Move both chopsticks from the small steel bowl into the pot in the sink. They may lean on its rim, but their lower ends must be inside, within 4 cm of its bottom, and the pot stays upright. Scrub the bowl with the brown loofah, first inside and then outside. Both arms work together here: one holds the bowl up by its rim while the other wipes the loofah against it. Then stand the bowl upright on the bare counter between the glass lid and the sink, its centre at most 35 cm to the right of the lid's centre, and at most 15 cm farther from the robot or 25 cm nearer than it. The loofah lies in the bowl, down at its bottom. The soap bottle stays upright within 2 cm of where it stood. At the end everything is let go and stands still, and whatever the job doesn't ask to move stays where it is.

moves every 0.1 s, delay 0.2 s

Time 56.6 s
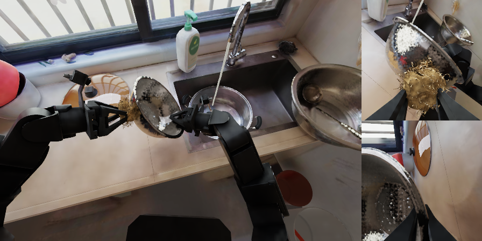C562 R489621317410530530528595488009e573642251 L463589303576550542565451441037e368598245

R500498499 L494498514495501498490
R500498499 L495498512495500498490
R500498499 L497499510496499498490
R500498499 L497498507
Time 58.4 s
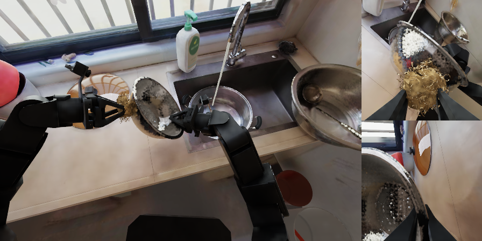C562 R487620315409530528528595490009e573640253 L460588305578553534562447442037e368596244

R506511522506500482491 L471491506497493512490
R508518529505501481491 L485501513495493514490
R509526535503502481491 L497509517493495514490
R509528537503502481491 L501511520494496514490
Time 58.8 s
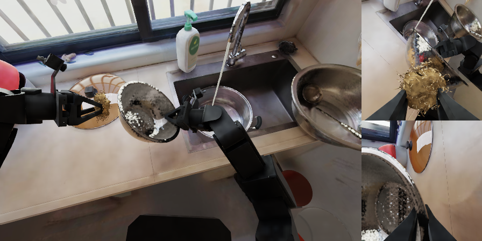C562 R485619318415544527547588505009e574630258 L448586306565567537575456450037e366589242

R510530539503503481491 L500520523493495513490e514472516
R510529539503502482491 L500526524492494513490e514472515
R509523529501503488491 L497520515493496509490
R506521524501504490491e488493507 L503521516495497507490
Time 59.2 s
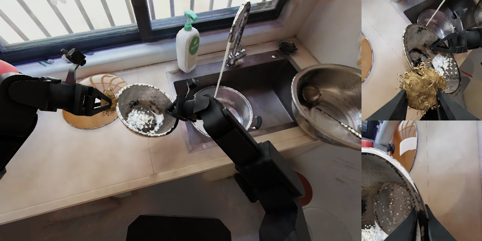C562 R485626328426561528566573514009e573619264 L449593313548581534584467458037e371581248

R503521522502502489491e486494507 L504526517495496508490
R500521522501501489491 L507532519494497509490e519484517
R503519523502502489491 L511531518494498509490e521483518
R504517521503502489491 L508529518493496509490
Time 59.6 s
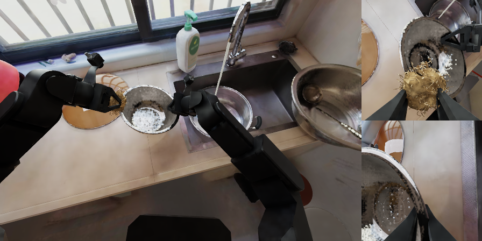C562 R486631333434568530574565517009e571615267 L451601318540586531588472462037e376578253

R503516519503501489491 L513529518494497508490
R504517517503501489491 L514531517493497509490
R507518517503503488491 L513531517493497509490e532489522
R507518515503503488491 L514532517493497509490e534488521
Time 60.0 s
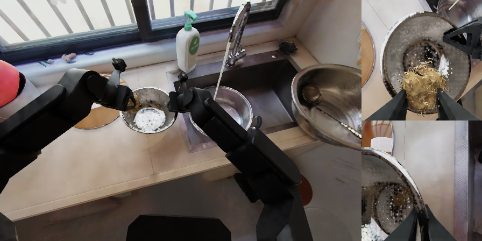C562 R485635338442575532582553523009e567610270 L457612324530592525592480465037e386574261

R505515512502502492491 L512529515492497512490
R505514509500502496491 L514524516493498513490
R508512509499504498491 L509518513496498510490
R509512509499504498491 L502523508497498507490e522494509
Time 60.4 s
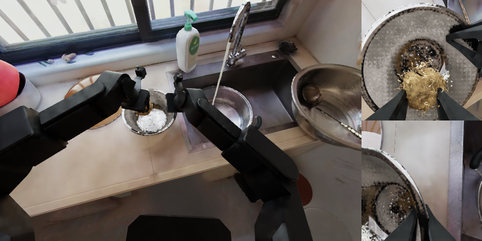C562 R484640340451580534587542527009e564607271 L466626329514598514595491469037e401572269

R508512508499504498491 L494528505498498505490e512498505
R508513507499504498491 L490531504498498505490
R507513507499504498491 L498522503499499503490
R507512507499504499491 L499521501498499502490
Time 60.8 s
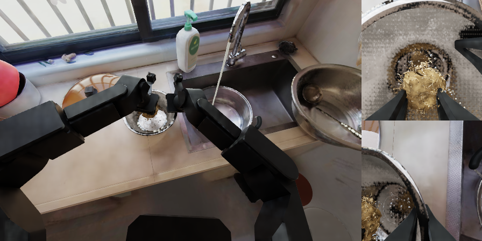C562 R485640341451580534587541527009e563607271 L467634331507599512595497470037e409572273

R507511507499504499491 L497521500498499502490
R507511506499504499491 L495518501e506501502
R507511507499504499491 L495515501e506498502
R507511506499504499491 L495512500499499503490
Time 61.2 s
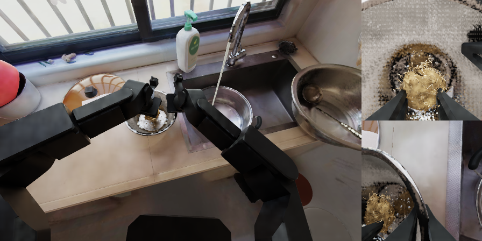C562 R485641341451580535587541527009e563608271 L468642331506599511596498471037e411574274

R505508505499503499491 L497505503
R502504503 L497506502
R501501502 L497508502
L496508501499499501490
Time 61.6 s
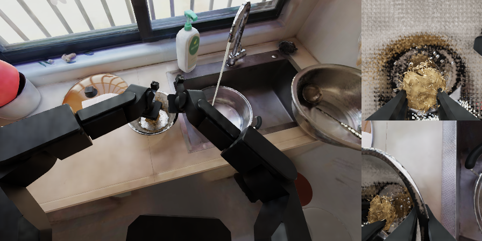C562 R486643342453581535588540525009e563609271 L467645331504599511596499470037e412574275

L496508500
L496507500
L496505500
L497505500
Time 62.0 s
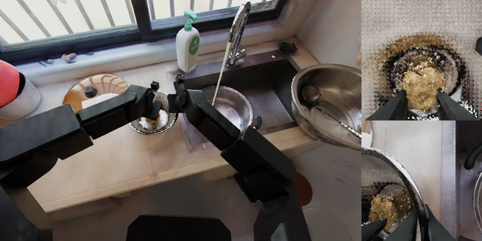C562 R487643342453581536588540524009e563609271 L467646331504599511596499471037e413575275

L497505500
L497505500
L497504500
L498502500
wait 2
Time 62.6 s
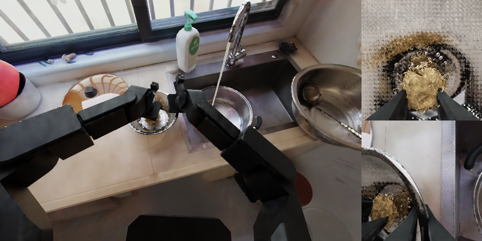C562 R487643342453581536588540524009e563609271 L467647332503599510596500471037e413575275

R500500500500500500540 L499500500500500500528
R500500500500500500540 L499500500500500500528
R500500500500500500534 L499500500500500500522
R500500500500500500514
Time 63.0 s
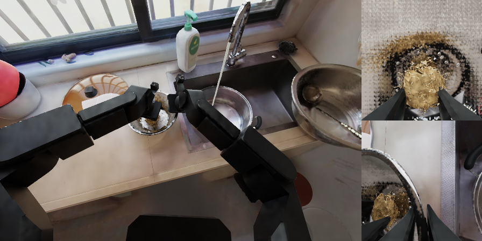C562 R487643342453581536588540524036e563609271 L467647332503599510596500471060e413575275

hold
hold
hold
hold
